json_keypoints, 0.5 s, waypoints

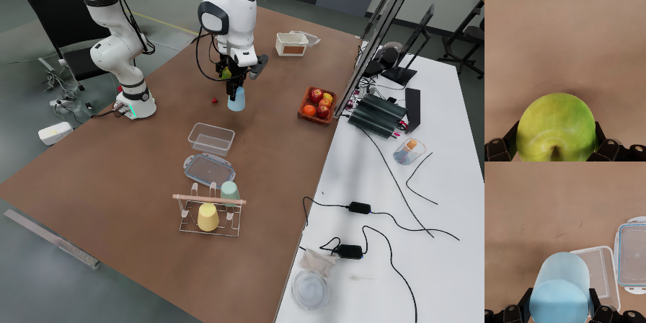R 536 -495 294, -2 3 -100, 3 -100 -3, 64. L 244 -33 33, -1 0 -100, -32 -95 0, 78. Camera 844 -1189 863, -20 56 -81, 90 43 8
{"right": {"points": [537.6, -499.1, 414.4, 534.5, -453.5, 295.7, 537.0, -537.2, 293.1]}, "left": {"points": [244.5, -33.5, 153.4, 227.9, -79.8, 33.4, 259.7, 13.4, 33.4]}}

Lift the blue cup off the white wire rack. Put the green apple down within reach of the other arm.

{"right": {"points": [534.6, -499.5, 415.9, 533.7, -477.0, 295.9, 535.0, -521.3, 295.8]}, "left": {"points": [244.1, -36.0, 153.5, 234.7, -63.4, 33.5, 253.9, -8.3, 33.6]}}
